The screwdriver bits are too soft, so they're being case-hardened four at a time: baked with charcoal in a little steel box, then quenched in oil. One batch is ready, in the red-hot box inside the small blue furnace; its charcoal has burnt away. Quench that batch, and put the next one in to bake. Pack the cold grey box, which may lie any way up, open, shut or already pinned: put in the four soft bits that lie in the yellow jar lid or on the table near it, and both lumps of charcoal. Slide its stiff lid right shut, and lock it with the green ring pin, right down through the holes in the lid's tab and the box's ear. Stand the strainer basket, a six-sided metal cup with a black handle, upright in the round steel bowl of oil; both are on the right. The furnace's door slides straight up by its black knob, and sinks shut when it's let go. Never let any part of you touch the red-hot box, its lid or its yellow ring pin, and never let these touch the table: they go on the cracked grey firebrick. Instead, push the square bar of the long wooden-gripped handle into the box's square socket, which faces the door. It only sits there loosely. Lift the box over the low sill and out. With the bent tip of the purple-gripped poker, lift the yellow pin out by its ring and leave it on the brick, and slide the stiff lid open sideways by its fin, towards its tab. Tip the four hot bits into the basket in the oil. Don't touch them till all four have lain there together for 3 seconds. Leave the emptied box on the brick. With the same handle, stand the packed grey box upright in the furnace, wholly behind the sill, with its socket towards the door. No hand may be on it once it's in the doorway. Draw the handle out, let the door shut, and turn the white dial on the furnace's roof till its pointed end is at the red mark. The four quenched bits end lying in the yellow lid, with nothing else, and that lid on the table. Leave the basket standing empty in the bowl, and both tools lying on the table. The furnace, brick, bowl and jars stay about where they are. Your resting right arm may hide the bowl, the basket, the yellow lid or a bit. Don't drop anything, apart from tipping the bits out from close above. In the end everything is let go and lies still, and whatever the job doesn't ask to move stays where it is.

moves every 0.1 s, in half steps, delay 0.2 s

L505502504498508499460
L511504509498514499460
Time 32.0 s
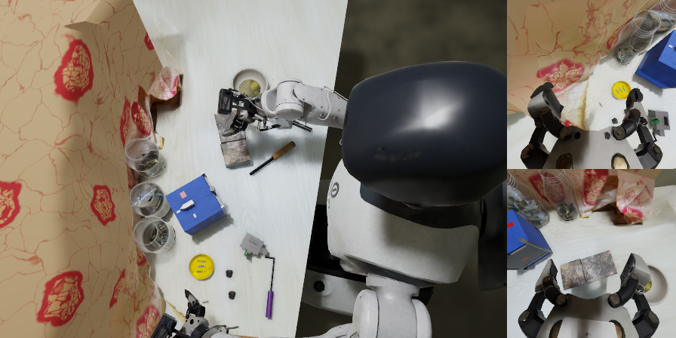C574 R472753366419558503504501600121e596746355 L444749216429562533542500591120e562739197

L517510511495524496460
L523514516495532493460
L524514515495534493461
L524514518494536495476
L524514518494536495491e484464438
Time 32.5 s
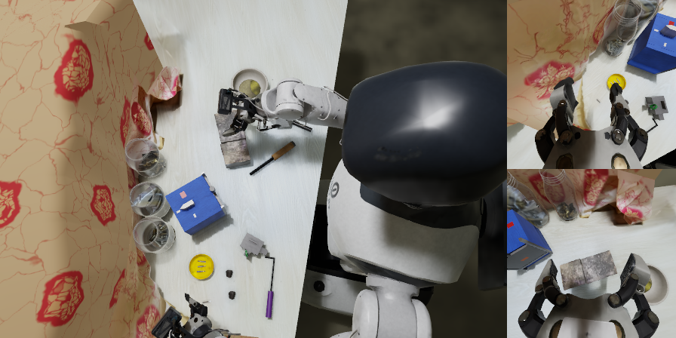C574 R472753366419558503504501600121e596746355 L448750221441565548563500577047e560736190

L526514519494536495500e481456429
L528518516491538495500
L529520519491538495500
L526516519493536496500
L525514520493536496500e466450451
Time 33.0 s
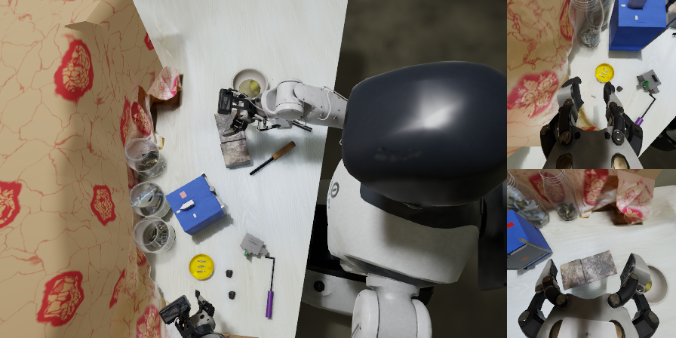C574 R472753366419558503504501600121e596746355 L454753227463570561586501551039e554727177

L524514518491538498500e461444450
L527516515490538497500
L526514519493536496500
L528516516490538499500e427354434
L531522510487538500500e423362462
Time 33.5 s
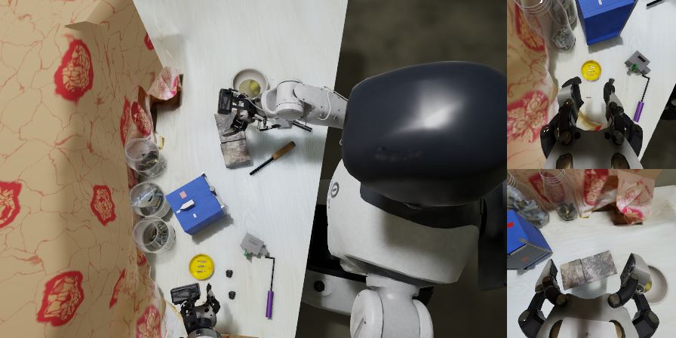C574 R472753366419558503504501600121e596746355 L460755234486573567598502519039e543711166

L529520509487538497500
L524514509490536499500e427400507
L520510507490536502500e429406516
L522510505489538501500e433414525
L520508504487538503500e435424532
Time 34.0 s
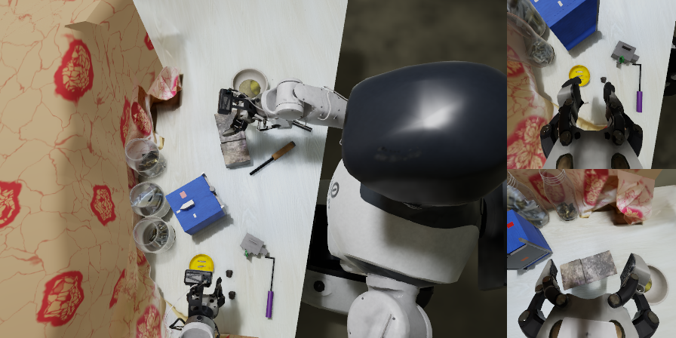C574 R472753366419558503504501600121e596746355 L466759240504576564600501492039e528687160

L522508508489542504500e437432538
L522508511491540505500
L521510515491538505500
L524512518492538504500e456472544
L523510519493538502500
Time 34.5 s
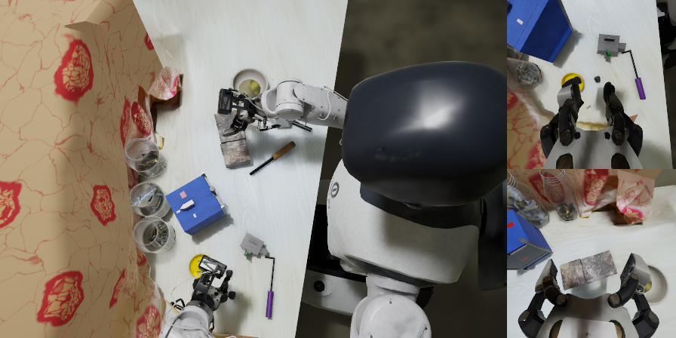C574 R472753366419558503504501600121e596746355 L472762244522581554591502459039e514673168

L522510518493536505500
L525512520495536506500
L529512521496538505500e466476547
L528510523495538503500e464470556
L526510516493538505500
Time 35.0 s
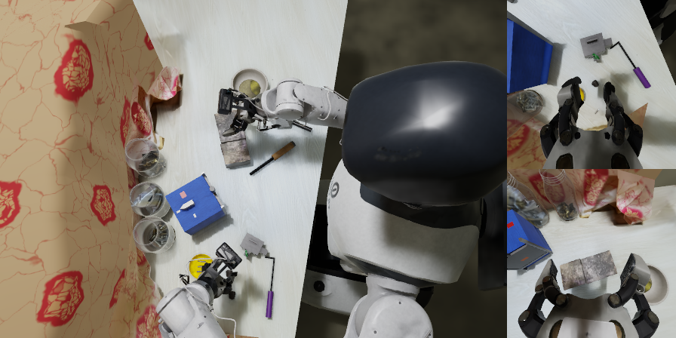C574 R472753366419558503504501600121e596746355 L480765251536585538569503428039e504669179

L524512518495538506500
L527512520495538506500e473474558
L528510523498538506500e475468565
L526510516495538506500
L526510516496536505500
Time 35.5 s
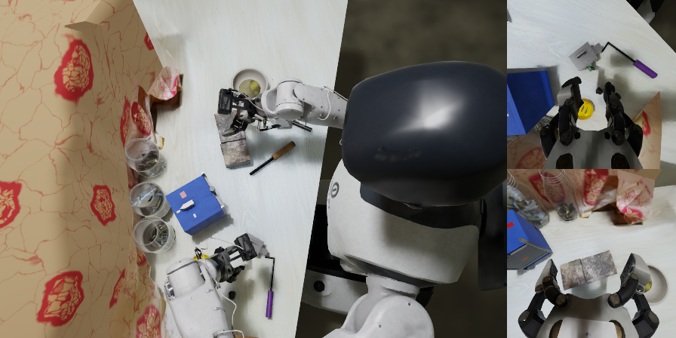C574 R472753366419558503504501600121e596746355 L486768256541588522543503410039e498664192

L524508518499532504500
L518508513499524504500e490478546
L512510507499514502500e492480540
L501512498497508503500
L501514498
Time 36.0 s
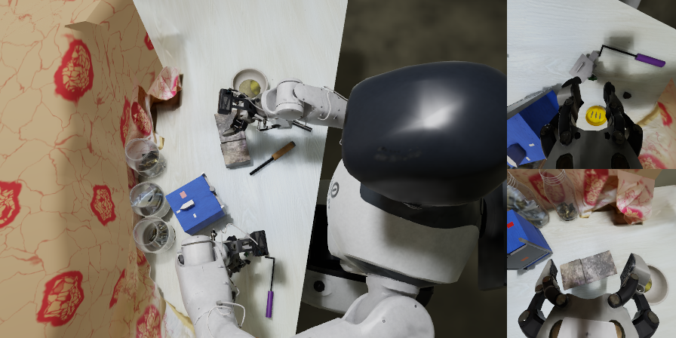C574 R472753366419558503504501600121e596746355 L492771261542591509517502401039e494660204

L503516500500504500500
L504516501500506500500e495498525
L503514503e495494527
L498506499
L497502497
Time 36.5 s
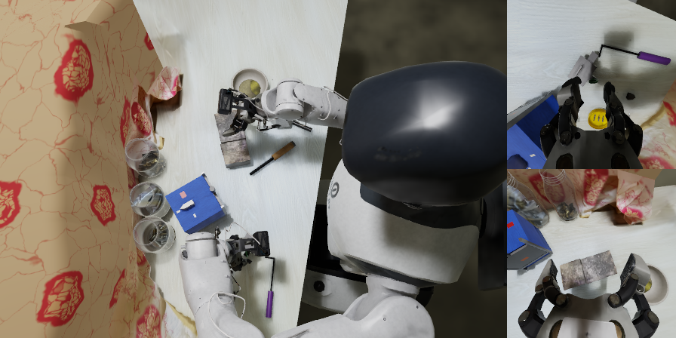C574 R472753366419558503504501600121e596746355 L493774262541591508513502401039e493659208

hold
hold
L500520500500496500500
L501536498500492500500
L507530498498494499500
L506524499
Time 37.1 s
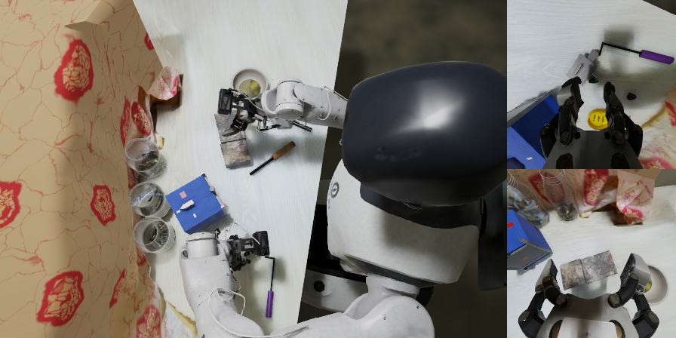C574 R472753366419558503504501600121e596746355 L493778261540591508516502401039e492661210

L503524500500496500500
L503524500
L503516500e498506512
L502512501e497504513
L500514497
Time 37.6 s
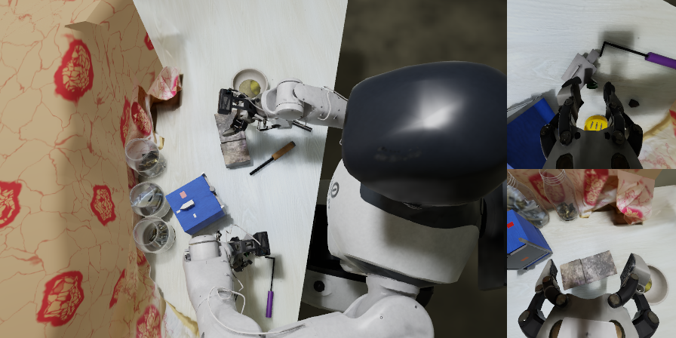C574 R472753366419558503504501600121e596746355 L493783261540591509518502402039e492665210

L500516500
L503516500
L501514498
L501510498500500500461
L501504498500500500461
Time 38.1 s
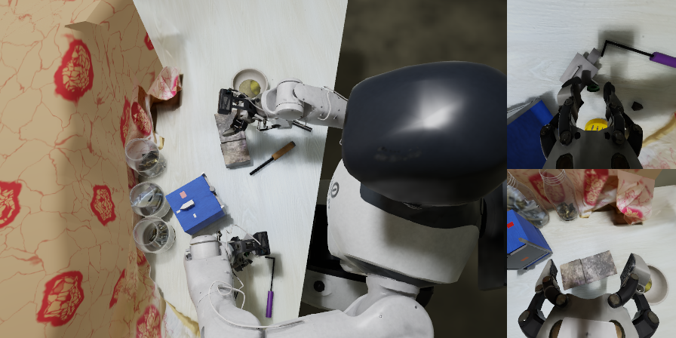C574 R472753366419558503504501600121e596746355 L493786261540591509518502402039e491666212

L501502498500500500475
L501502498500500500478
L501502498500500500478
L501502498500500500478
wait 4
L503488500
L503474500
L499460502
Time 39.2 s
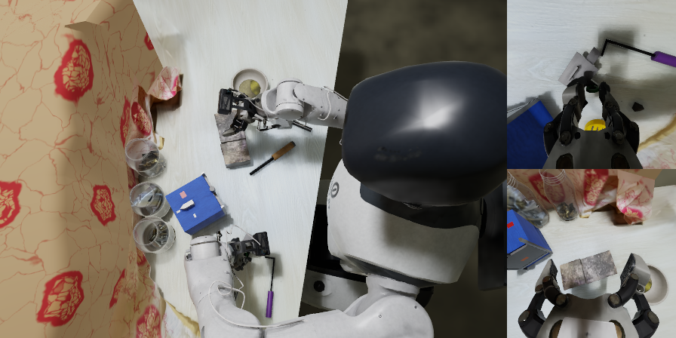C574 R472753366419558503504501600121e596746355 L494786261540591509518502402022e492666211

L497456503
L499464494498492509490
L503470484496484520490
L508480478492482525490
L511488478490480525490e516466472
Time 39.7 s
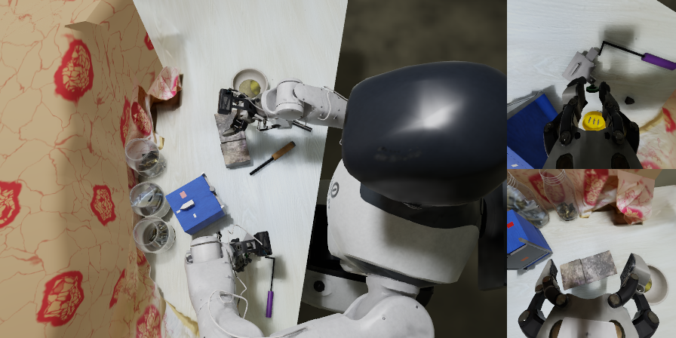C574 R472753366419558503504501600121e596746355 L493778258532594509524501403022e493660207

L512494476490480525490e512468486
L509496471487482525490
L510496472487482525490
L510496475488480527490
L512498473487480525490
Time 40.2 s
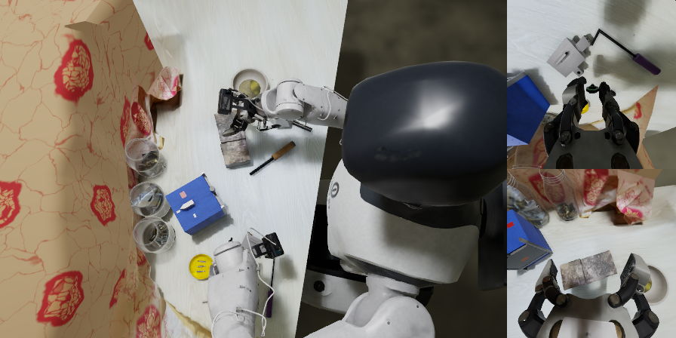C574 R472753366419558503504501600121e596746355 L494777251506600502543499410022e496654201

L512498473487480525490
L512506473487482525490
L515514473486482523490
L516536474486482520490
L514548480487486515490
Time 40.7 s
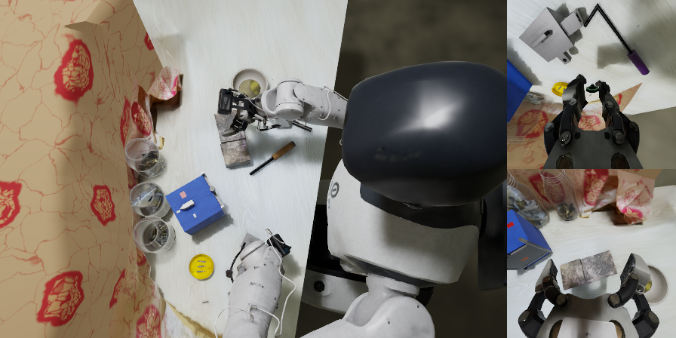C574 R472753366419558503504501600121e596746355 L494778244483598490559502419022e495655203

L513544485490490509490
L506536489492492506490
L505532494496494505490e495540509
L503526497e497534503
L503520500499498502490
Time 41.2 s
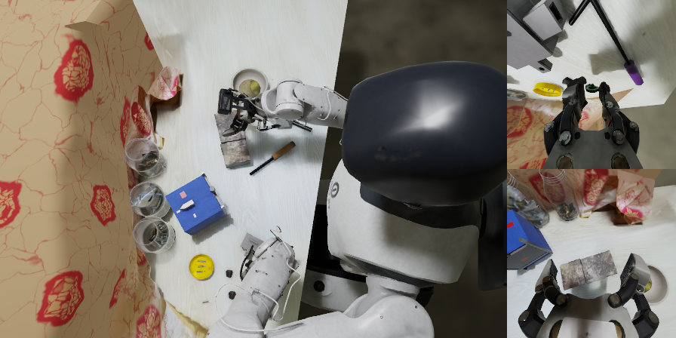C574 R472753366419558503504501600121e596746355 L497788239472593478567502426022e492666210

L499512502
L500512503
L497512503
L499514502
L499514502
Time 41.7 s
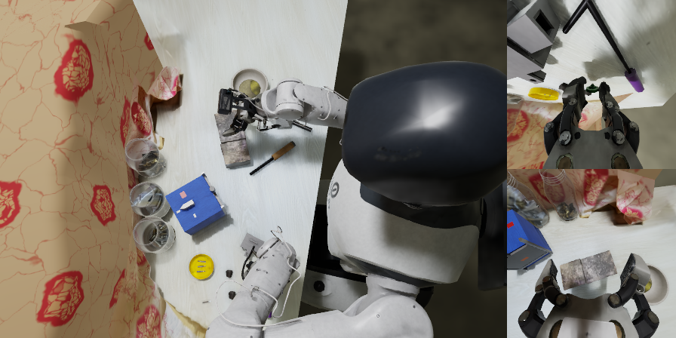C574 R472753366419558503504501600121e596746355 L497791239471593477568502427022e491670211

L500514503
L500508503
hold
hold
hold
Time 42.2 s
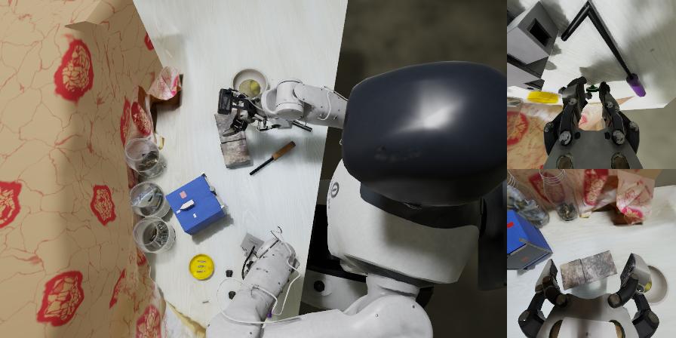C574 R472753366419558503504501600121e596746355 L497794239471593477568503427022e491673212

L499502502500498500517
L499500502500498500517
L499500502500500500513
hold
hold
hold
